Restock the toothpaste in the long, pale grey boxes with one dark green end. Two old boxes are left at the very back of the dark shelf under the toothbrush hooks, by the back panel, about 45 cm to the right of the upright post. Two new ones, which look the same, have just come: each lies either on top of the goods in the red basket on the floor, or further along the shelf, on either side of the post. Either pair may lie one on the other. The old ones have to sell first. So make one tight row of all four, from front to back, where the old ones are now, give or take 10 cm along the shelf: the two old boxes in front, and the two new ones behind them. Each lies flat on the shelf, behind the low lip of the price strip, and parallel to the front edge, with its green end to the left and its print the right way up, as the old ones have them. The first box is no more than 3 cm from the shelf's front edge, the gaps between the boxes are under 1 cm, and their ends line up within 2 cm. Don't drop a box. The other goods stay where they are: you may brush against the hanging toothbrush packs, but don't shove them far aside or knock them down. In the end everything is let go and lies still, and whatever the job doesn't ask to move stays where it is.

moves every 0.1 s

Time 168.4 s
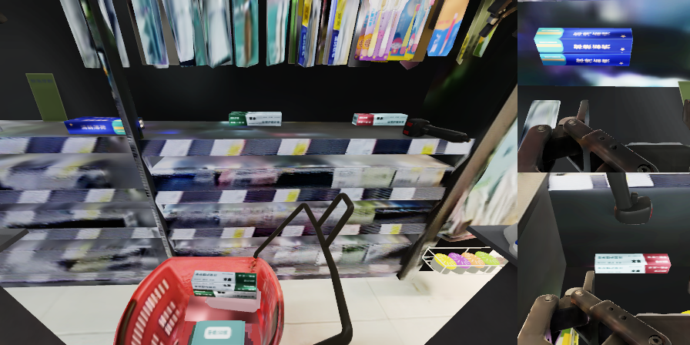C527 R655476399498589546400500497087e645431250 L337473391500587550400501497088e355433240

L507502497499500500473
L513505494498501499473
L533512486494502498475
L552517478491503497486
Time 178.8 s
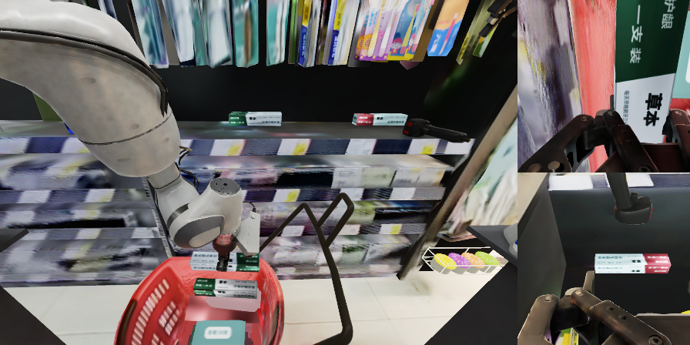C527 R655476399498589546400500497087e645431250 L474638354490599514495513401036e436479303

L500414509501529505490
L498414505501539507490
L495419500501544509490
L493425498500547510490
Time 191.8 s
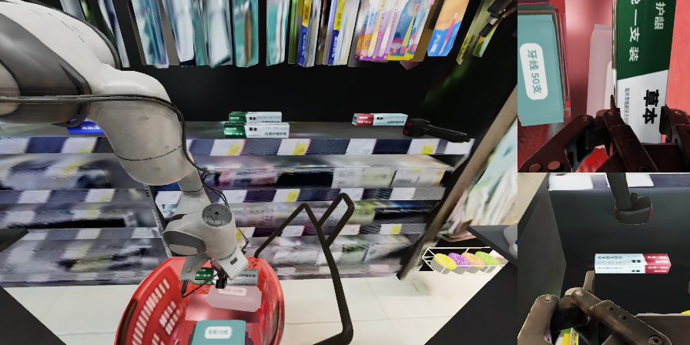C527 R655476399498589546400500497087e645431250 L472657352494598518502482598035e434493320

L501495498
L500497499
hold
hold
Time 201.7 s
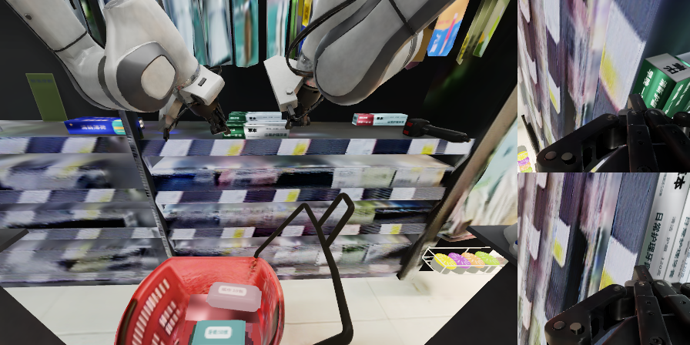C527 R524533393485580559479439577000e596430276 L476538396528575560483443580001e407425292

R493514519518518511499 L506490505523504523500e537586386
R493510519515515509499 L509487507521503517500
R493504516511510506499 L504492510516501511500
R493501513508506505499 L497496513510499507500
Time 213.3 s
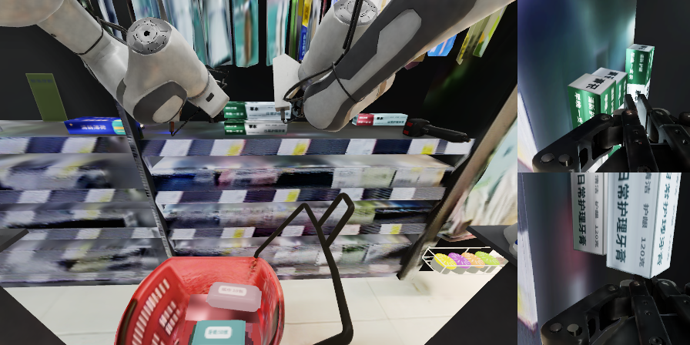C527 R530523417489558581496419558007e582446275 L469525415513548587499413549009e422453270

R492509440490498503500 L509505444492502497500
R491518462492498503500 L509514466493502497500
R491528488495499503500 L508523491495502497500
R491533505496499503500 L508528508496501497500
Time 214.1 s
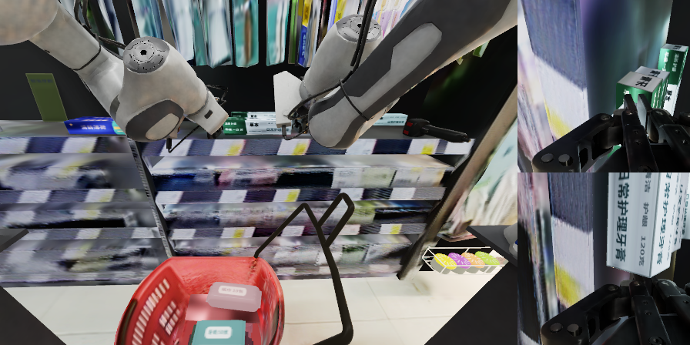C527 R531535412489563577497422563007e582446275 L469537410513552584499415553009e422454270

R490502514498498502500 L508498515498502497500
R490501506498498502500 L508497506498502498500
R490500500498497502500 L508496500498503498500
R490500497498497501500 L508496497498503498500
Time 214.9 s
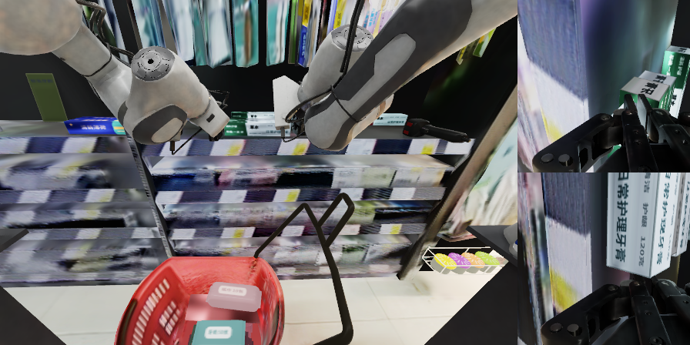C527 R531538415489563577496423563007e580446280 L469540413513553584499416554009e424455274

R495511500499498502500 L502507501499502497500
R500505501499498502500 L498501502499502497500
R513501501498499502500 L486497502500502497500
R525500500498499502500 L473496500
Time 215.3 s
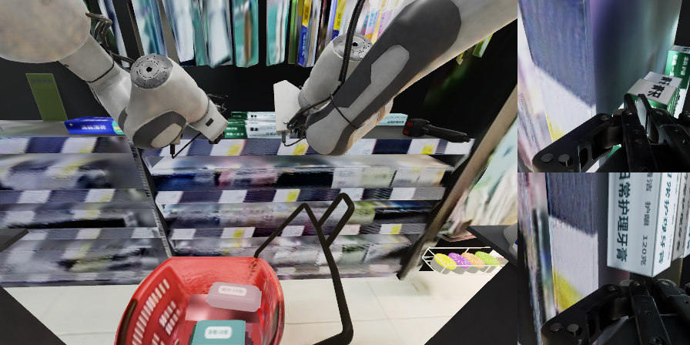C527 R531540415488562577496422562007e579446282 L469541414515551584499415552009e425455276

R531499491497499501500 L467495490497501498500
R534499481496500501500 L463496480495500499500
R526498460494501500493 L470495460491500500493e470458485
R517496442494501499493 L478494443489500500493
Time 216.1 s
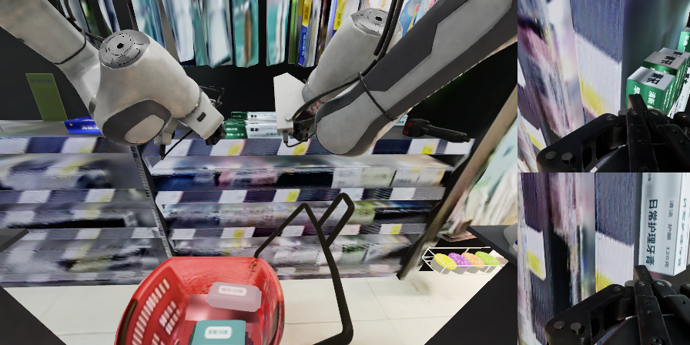C527 R526538398483567572497426567000e587443272 L474539398520557580499419558001e418447268

R479512532501504497499 L519508528497496502499
R490513540501503497499 L507507537499496502499
R500513544501503497499 L496507542500496502499
R505511544500503498499 L491509542500496502499
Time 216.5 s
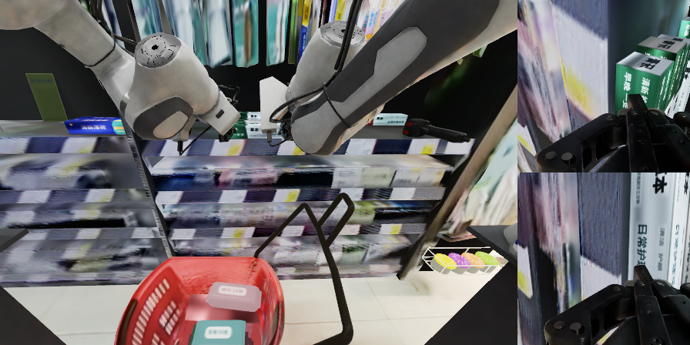C527 R520540407485566574497425566000e581449275 L480539406519557580498419558001e422451273

R505508537 L490509535499497502499
R504506530 L491508529
R504505520 L491506520
R504505512 L491505513
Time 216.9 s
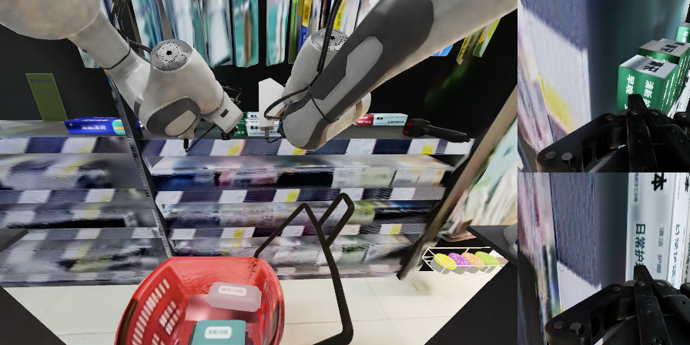C527 R520541415486566574498425566000e577450281 L480540413517557580497419559001e425452279

R505504507 L491504508
R505504506 L491504506
R508504500501500498499 L489504500502499502499
R511504495502500498499 L488503494504499502499
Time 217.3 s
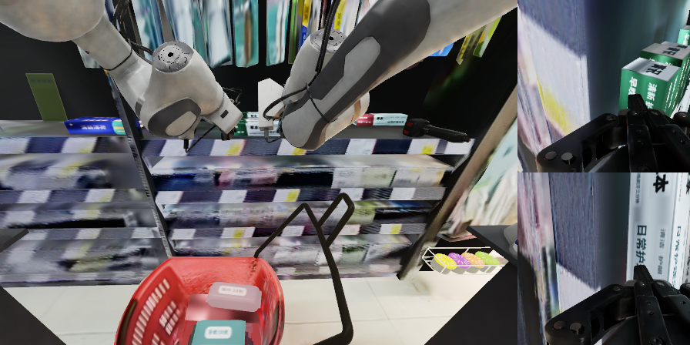C527 R519541415486566574498425566000e577450282 L479541414516558580498419559001e425452280

R527499492503500499514 L473499489505499501514
R544493489503501499507 L459495485506499501507
R564491494 L440490490504498500505
R577490499 L428486496503498500500
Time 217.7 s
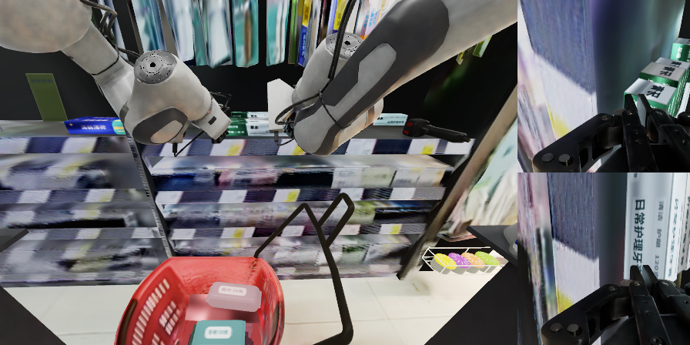C527 R528539415486562578498421562007e578448282 L469541413516553583500416554008e425453278

R560493521 L444488519500497499500
R537499539495500500500 L465492538498497499500
R513504555495500500500 L488496555496498499500
R500503566496499501500e494486578 L501497565497499499500
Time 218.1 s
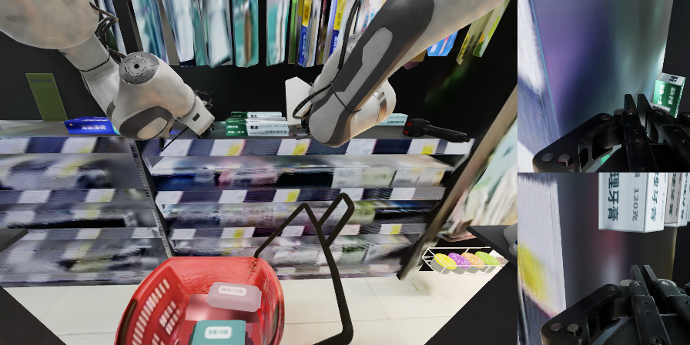C527 R539538426488562578498422562007e579440295 L457540424512552585499415553008e426450287

R493503566497499501500 L509498565497500499500
R489504562 L512498560
R490504546 L512499544
R491504532 L511499530
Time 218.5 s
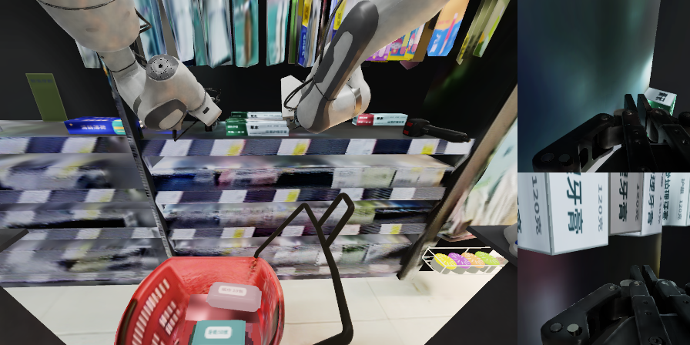C527 R537538444487563577499422563007e577440312 L458540443512553584498415553008e428450305

R493505515 L509500513
R495506505 L507501502
R497507500498499498500 L504502496
R500508499498499498500 L502503495
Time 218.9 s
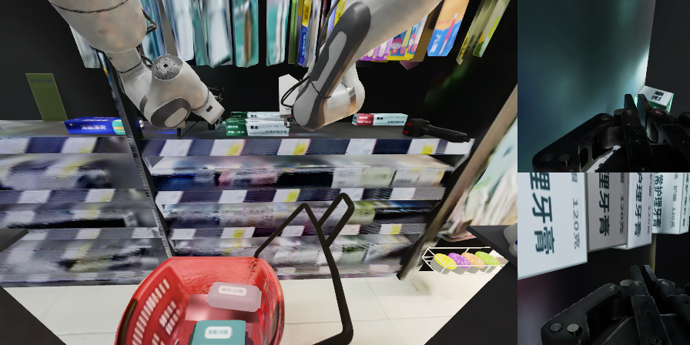C527 R535537447486563577499422563007e577440315 L460539446513552584498415553008e428451308

R502508500498499497500 L500502496
R503506501 L499501497
R503504502 L499501497
R502502502 L499500497
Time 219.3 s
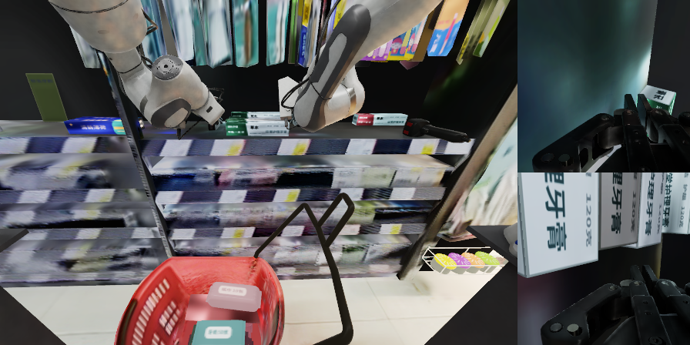C527 R536539447487564576497423564007e576441316 L460540446513553584499416554008e428451308

L499500497
L500499498
L500500498
hold
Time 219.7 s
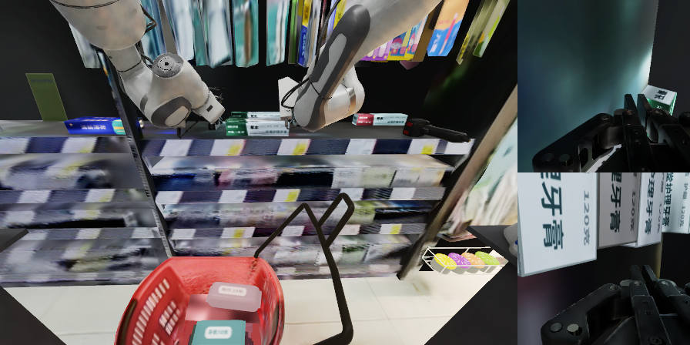C527 R536539447487564576497424564007e576441316 L461540445513554583499416555008e427450308

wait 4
R499500505 L498500505
R499501510 L499501510
R498502524 L500502524
R496503537 L501503539
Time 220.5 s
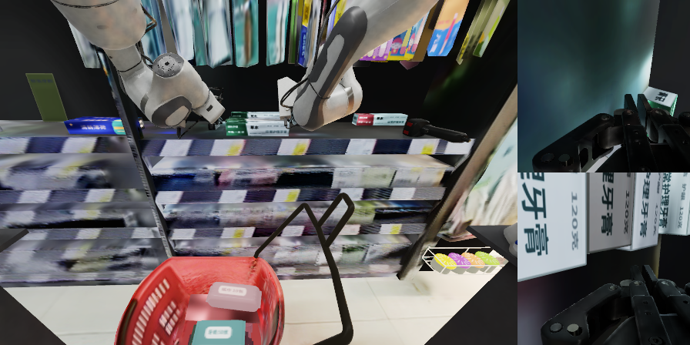C527 R536539450487564575497424564007e576442319 L460540447512555583498417555008e427450310

R495504550 L504504553
R494505558 L505505563
R491505558 L507507565
R488506555 L510509563
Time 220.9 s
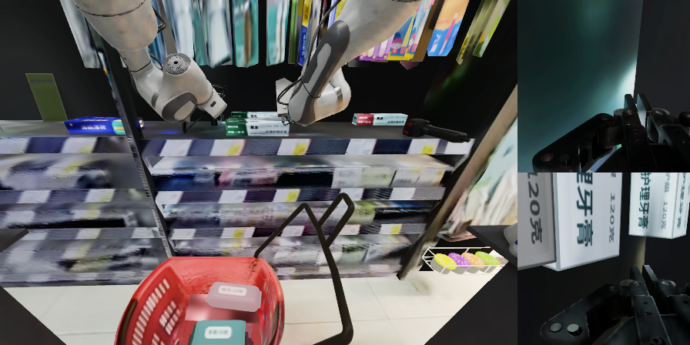C527 R536541466488565575497424565007e576446330 L460539462512555582497417556008e426451322

R477504535 L521511544
R467503517 L531512526
R464502503 L534513511
R467500497 L532513504
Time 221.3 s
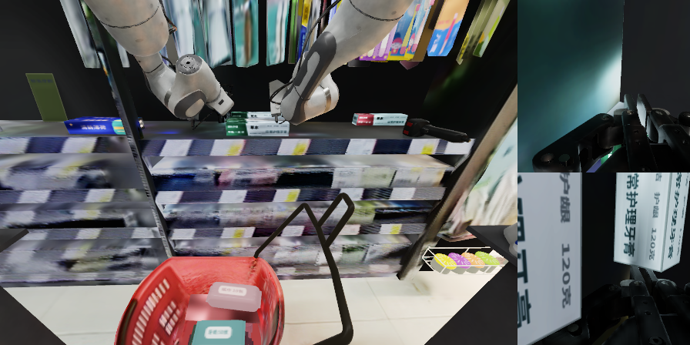C527 R529542472487565575495425565007e574451335 L466539469513555582499417556008e425455328

R479498498 L520513504
R485497498 L513511504
R486496498502500503500 L513511504
R486496497502500503500 L512510504
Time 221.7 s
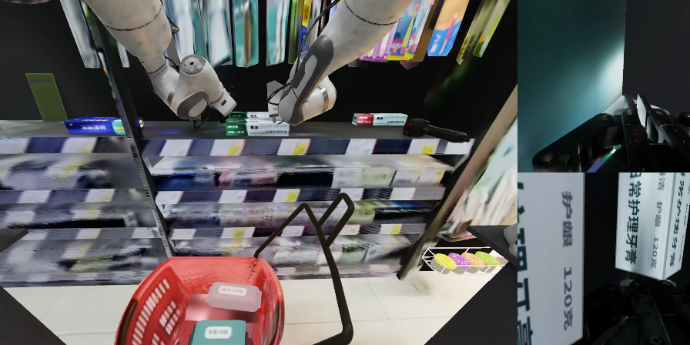C527 R528543472488565575495424565007e573453334 L467540469512556582499417556008e426456327

R487491496502500503500 L512506503
R487487495503500503500 L511501501503499499500
R488480492505500503500 L511494499504500499500
R489473490506500503500 L510486496506500499500
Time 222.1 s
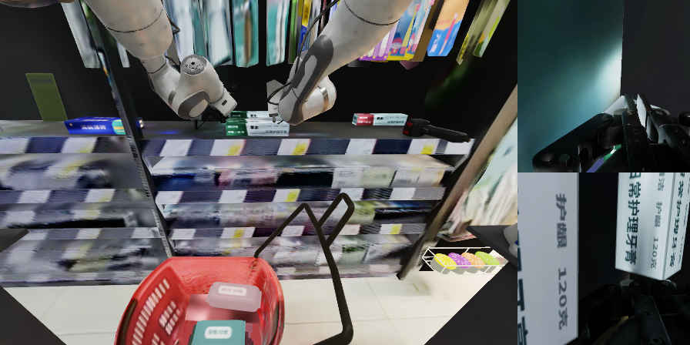C527 R528541473488565576495424564007e573453333 L467539469512555583499417555008e427456326

R490463484511501503500 L510476491509501499500
R490456478514501504500 L510469485511501499500
R490455469516500504500 L510467476512502499500
R491458462515499504500 L510468469512502499500
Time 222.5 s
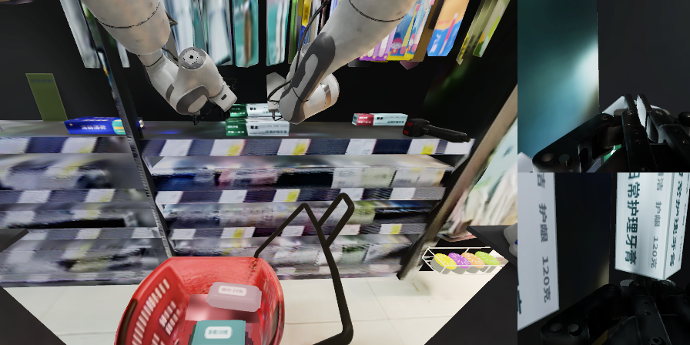C527 R528532469489557582496418556007e571453324 L466530467510549586499413550008e429456319

R492466464513499503500 L511475470510503498500
R493472469510499503500 L512480473509503498500
R493478479508499503500 L513486483508503498500
R493483487506499504500 L513489491507503498500
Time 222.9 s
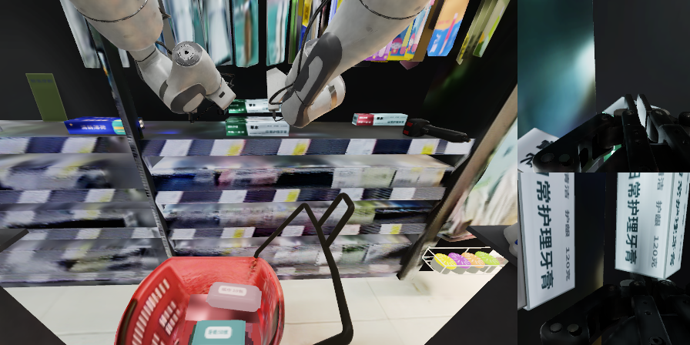C527 R528527462489551585495414551007e569454315 L466526460509546588499411546008e430456310

R494485492505500504500 L513491496506504498500
R494487495504500504500 L514492498505504497500
R494487495504500504500 L513493498505504497500
R493488494503499503500 L513493498505503497500
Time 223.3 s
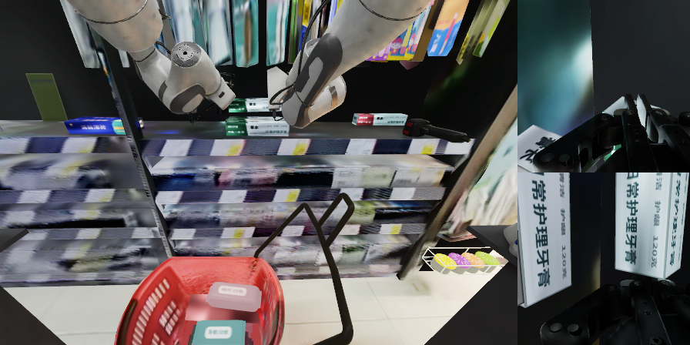C527 R528526462489550586496413549007e569454314 L466525459510544589499411545008e430456309

R492490493503499503500 L512495498504503498500
R493491493502499503500 L512496498504503498500
R493492494502499503500 L512496498503503499500
R493492494502499503500 L512495498503503499500
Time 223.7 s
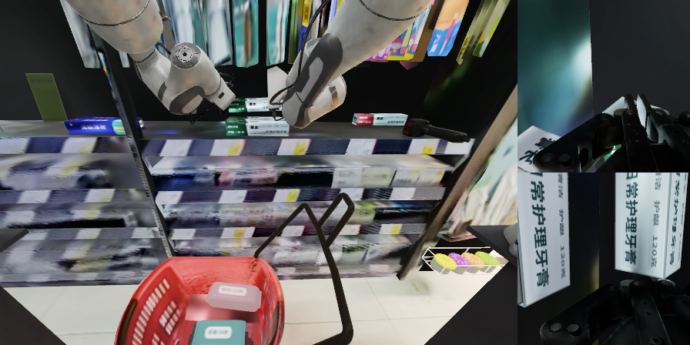C527 R528526462489549586496413549007e569454313 L466525459510544589499410544008e431457309

R493492494502499503500 L512495498503503499500
R493492494502499502500 L512495498503503499500
R493493494502499502500 L513496498503503499500
R493493494502499502500 L513496498503503499500
R493493494502499502500 L513496498503503499500
R493493494502499502500 L513496498503503499500
R493492494502499503500 L513496498503503498500
R493492494502499503500 L513495498503503498500
R494491488 L513495492503503498500
R494491482501500502500 L513494486502503499500
R495490465499500502500 L514493469501503499500
R495490449498500502500 L514492454500503498500
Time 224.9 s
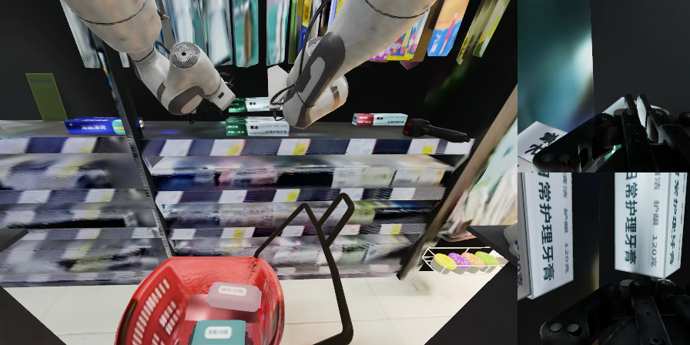C527 R528524458489548587496412548007e569454309 L467525456510543590499410544008e430457306

R495492432495500502500 L514493436498503498500
R495495420493499503500 L513495423496503498500
R495496414491499503500 L513496415494503498500
R495498411489499503500 L514496413493502498500
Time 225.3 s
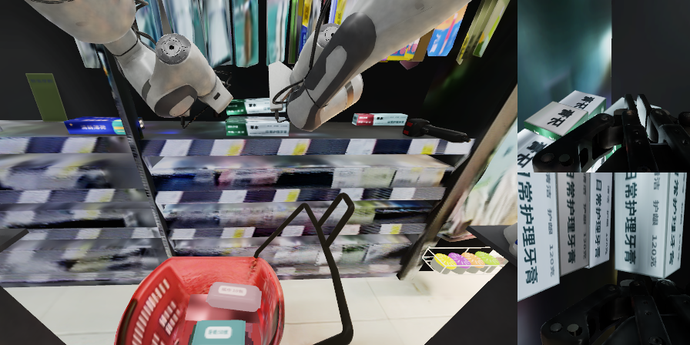C527 R529524439490552585496414551007e573451292 L467525438510545589500411545008e428454289

R496498411489499503500 L514496413493502497500
R496498413489499504500 L514495414493503497500
R496499416489499504500 L515495417493503497500
R497500419489499503500 L515494421493503497500
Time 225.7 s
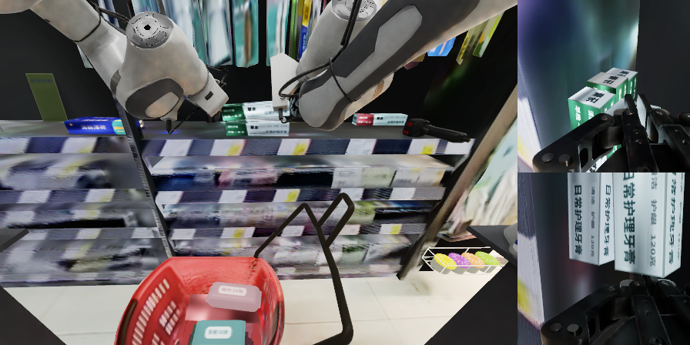C527 R529523415490559580496419559007e583449272 L467525414510550586500414550008e420451269

R497509441491499503500 L515502443494503497500
R497518463493499503500 L515511465496503496500
R497528489495500503500 L515520490497502496500
R497534507496501503500e483500523 L515526508498502496500
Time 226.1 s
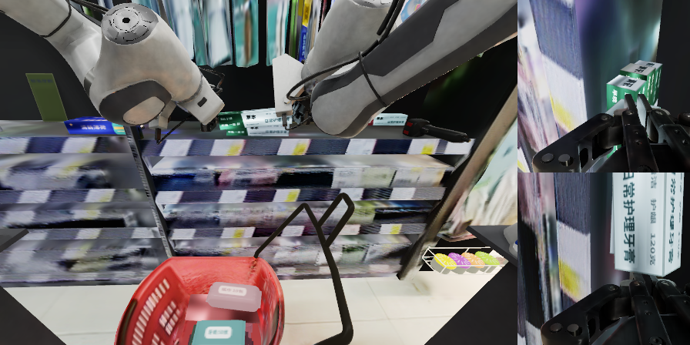C527 R529528403489563577496422563007e589448264 L467531402510554584501416554008e415451261

R497530520497501503500e477497533 L515521520499502496500
R496523528498500503500 L515514529500502496500
R496514529 L515505530501502496500
R495508526498499502500 L514500528501502496500
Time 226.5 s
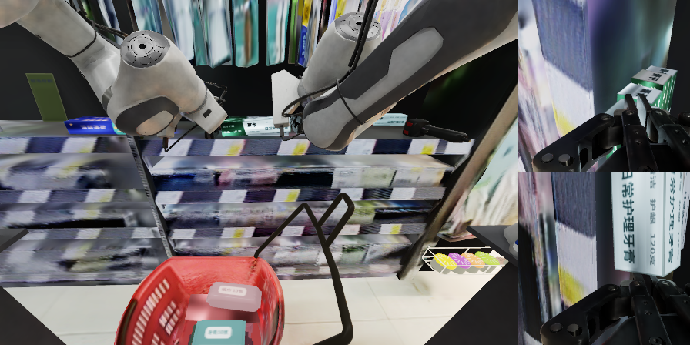C527 R529535410490562578497422562007e583450271 L468537408510555583499416555008e420453267

R495504515497499502500 L514497519501503497500
R494502506497498502500 L513496511501503498500
R494501500497498502500 L513496505500503498500
R494501497497498502500 L513496503500503499500
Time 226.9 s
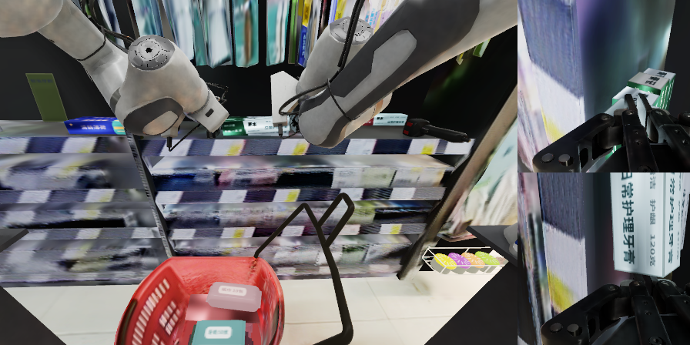C527 R529535414490562577498422563007e581449275 L468537411510554583498416555008e422453271

R495507498497498502500 L513501502500504499500
R495512498497498502500 L513506502500504499500
R495515498498498502500 L513510503500503499500
R494516499 L513512503501503498500
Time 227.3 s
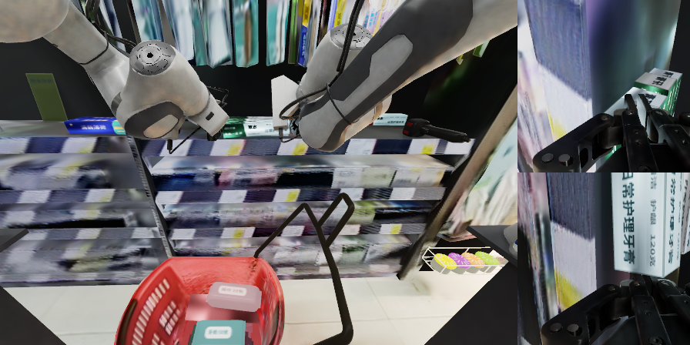C527 R530538413489563577497423563007e580449277 L468540411511555583499417555008e423453272

R499511500 L507507503501503498500
R503505500 L502503503501502498500
R515500500 L488502502
R526498500 L476501501
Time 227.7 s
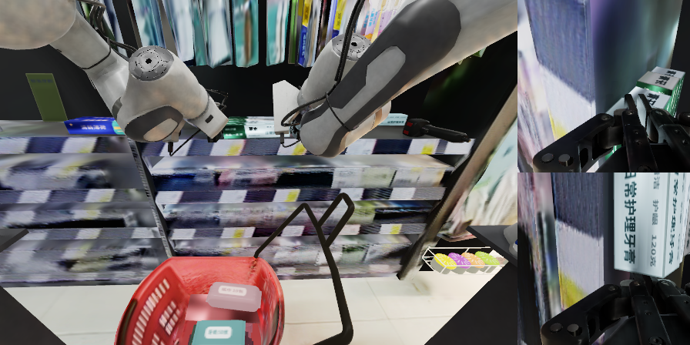C527 R530540414488562578497422562007e579448279 L468540412513554583499416554008e423453273

R531485497497499501500 L471487499
R534475495495500500500 L467474497497500500500
R526463487493500500540 L475460489493499500540
R519455478492500499540 L483450481490499501540
